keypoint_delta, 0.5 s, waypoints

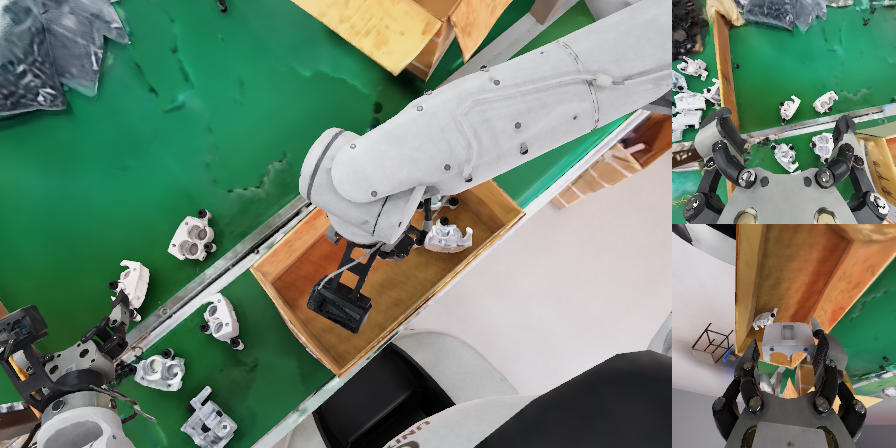R 48 703 137, 9 100 -4, -88 10 47, 80. L -342 709 35, -38 57 72, 87 -3 49, 120. Camera 958, 0 98 22, 100 0 0

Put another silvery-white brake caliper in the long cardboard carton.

R573505565427514540486485472
